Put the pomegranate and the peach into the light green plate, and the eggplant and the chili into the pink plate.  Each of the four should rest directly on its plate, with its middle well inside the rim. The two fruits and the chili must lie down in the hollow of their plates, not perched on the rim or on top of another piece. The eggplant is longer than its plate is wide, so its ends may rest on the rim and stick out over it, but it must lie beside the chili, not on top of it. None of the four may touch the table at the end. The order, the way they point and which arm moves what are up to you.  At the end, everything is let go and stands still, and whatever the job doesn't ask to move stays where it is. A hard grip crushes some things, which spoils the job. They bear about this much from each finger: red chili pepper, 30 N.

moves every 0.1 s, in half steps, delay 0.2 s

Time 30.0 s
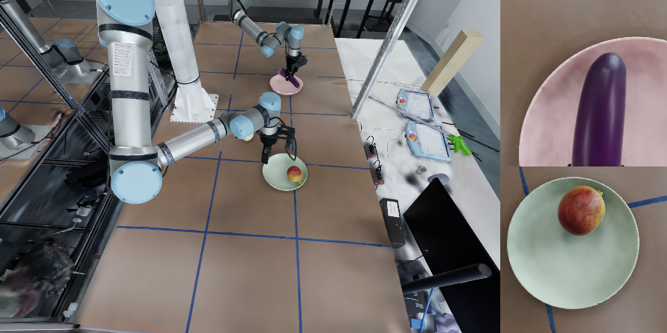C555 R513707414500600500475500403087 L561737607500600500418500443039

R493504515 L500498500500500500518
R486506529500502500500 L500500500500500500518
R473512564500504500500 L500498500500500500518
R459516595500506500500 L500496500500500500518
R444524636500510500500 L500480500500500500512
R430532668500512500500 L500464500
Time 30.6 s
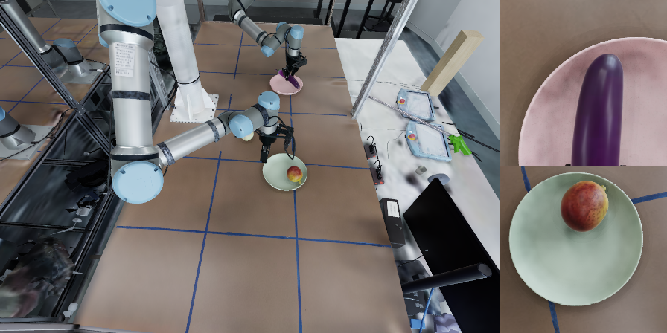C555 R511708417500600500474500403087 L561737606500600500418500443050

R420536690500516500500 L490428501500496500500
R413538705500518500500 L482396505500492500500
R409540711500518500500 L441374510500468500500
R407542715502518500500 L403360515500446500500
R409548707502518500500 L371372517500432500500
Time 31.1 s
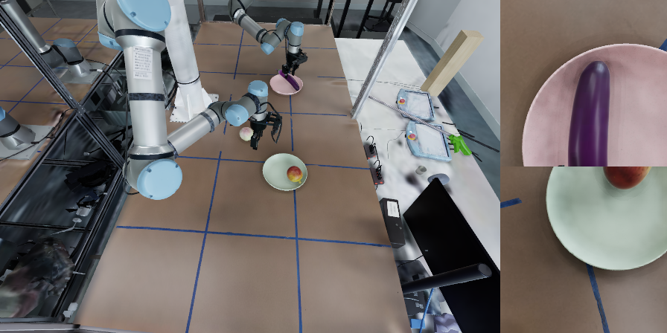C555 R501713441499600500468499405087 L560730606500600500418500442056

R412552699502516500500 L349386519500424500500
R424560670500512500500 L353412517500436500500
R436568643500508500500 L361432514500450500500
R455564604 L389452512500466500500
R469560570 L413464510500480500500
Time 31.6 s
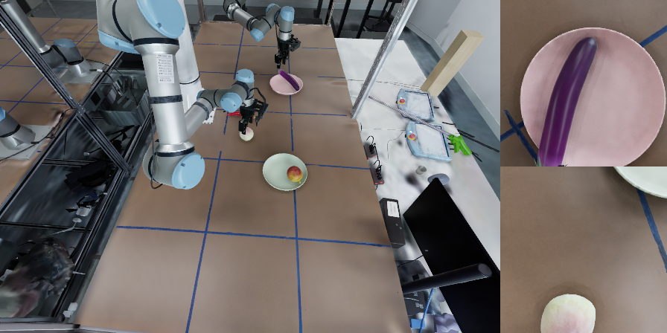C555 R488720471500600500460500408087 L542712607500600500440500420056

R481542543 L442478508500490500500
R490528525 L464486507
R495516512 L480492505
R498508506 L490496505
R500504504 L494498504
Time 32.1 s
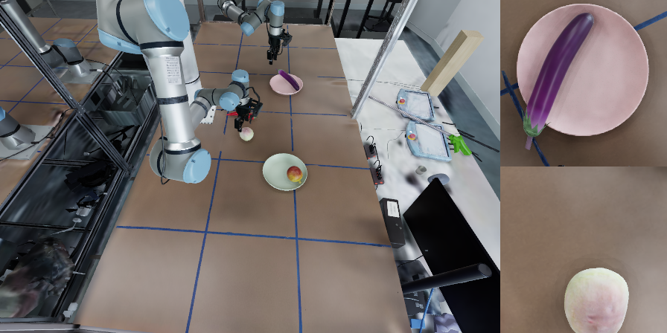C555 R484728482499600500459500409087 L530707608500600500450500414056

L496500504
hold
hold
hold
hold
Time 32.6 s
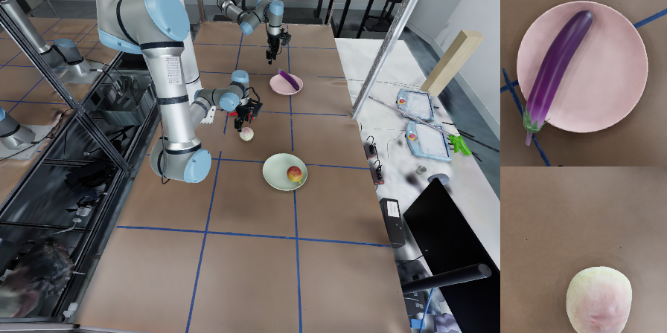C555 R483729482500600500459500409087 L529707609500600500450500414056

hold
R502506498
R504512498
R506516498
R508520495
R510522495
R510524495
R512524495
R512524495
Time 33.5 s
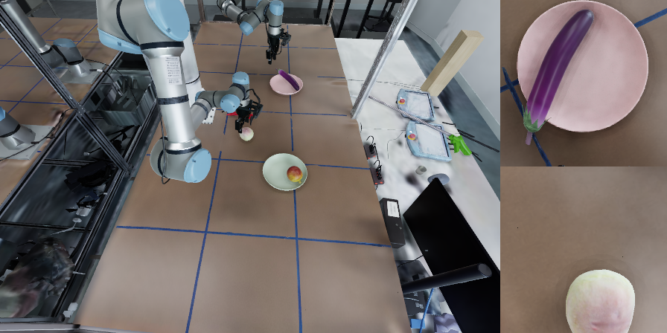C555 R484731482500600500459500409087 L529707609500600500450500414056

R512524495
R512524495
R512524495
R512524495
R512524495
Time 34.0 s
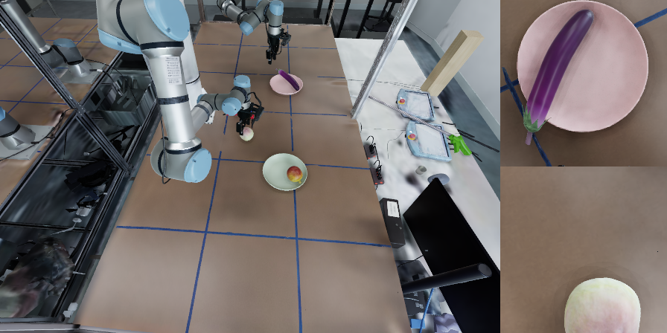C555 R486735482500600500459500409087 L529707609500600500450500414056

R512524495
R510524495
R510524495
R510524495
R512524495
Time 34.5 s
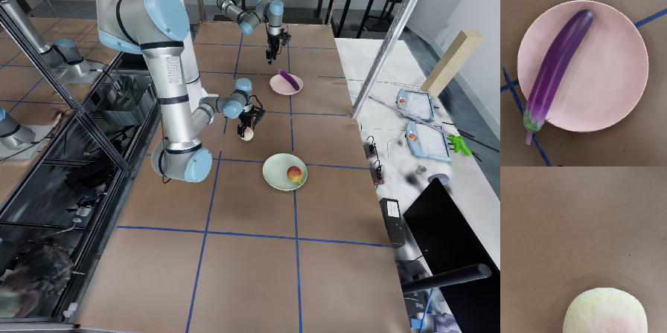C555 R487739481500600500459500409087 L529707609500600500450500414056

R512522495
R512522495
R508514495500500500460
R506508496500500500460
R504502498500500500460
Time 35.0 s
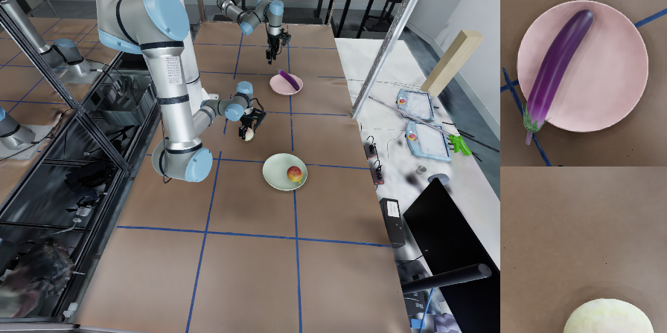C555 R488742480500600500459500409087 L529707609500600500450500414056

R502498498
R502496498500500500460
R502496498500500500460
R502496498500500500460
R502496500500500500460
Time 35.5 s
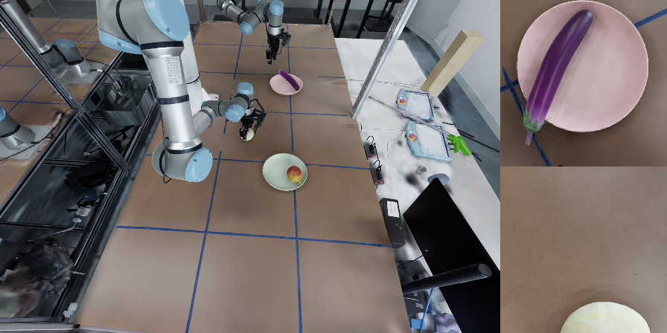C555 R489743480500600500459500409065 L529707609500600500450500414056

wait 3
R500482500
R500468500
R505434492
R513408481
R536396443
R560390409
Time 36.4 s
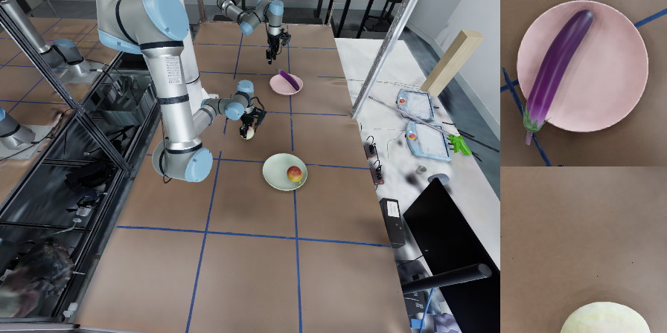C555 R489739480500600500459500409065 L529707609500600500450500414056

R585412371
R603434346
R614456327
R621472317
R622488311
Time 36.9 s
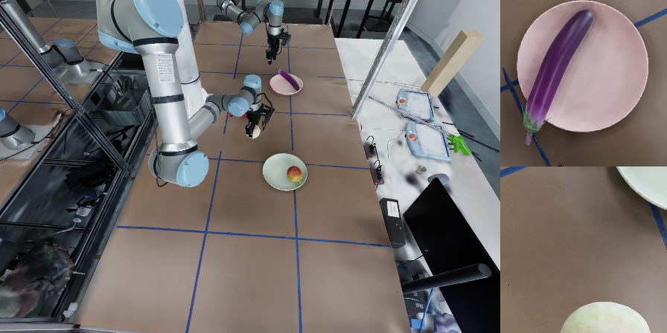C555 R499725466500600500459500409065 L529707609500600500450500414056

R624498308
R617524321
R608546334
R586568365
R567584395
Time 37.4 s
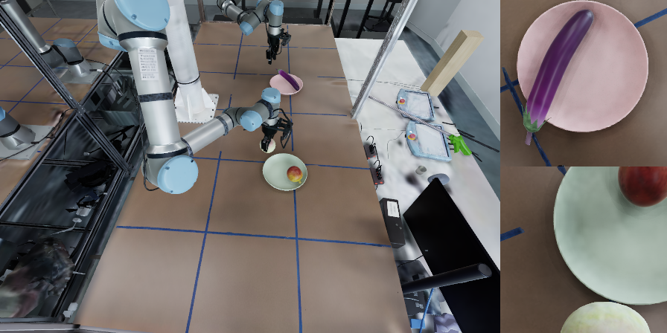C555 R518723439500600500459500409065 L529707609500600500450500414056

R545584429
R529578454
R518566471
R511554481
R505538490
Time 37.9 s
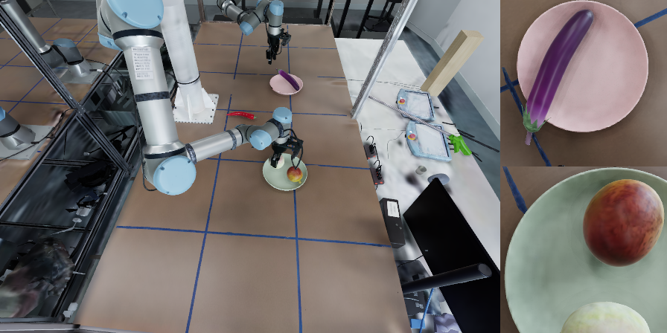C555 R527734424500600500459500409065 L529707609500600500450500414056

R502526494
R500516496
R500508498
R500506498
R500504500
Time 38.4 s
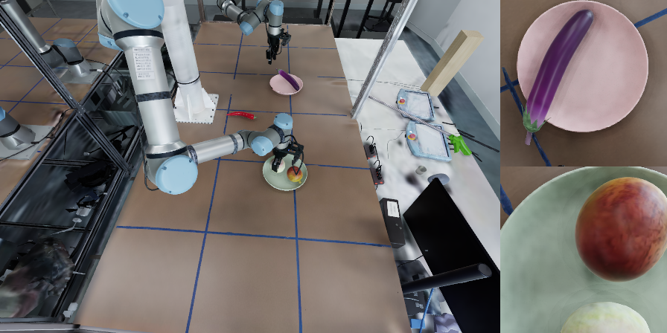C555 R528739423500600500459500409065 L529707609500600500450500414056

hold
hold
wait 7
R500500500500500500523 L493504484
R500502500500500500523 L484508469502498500500
R500500500500500500523 L463516433502496502500
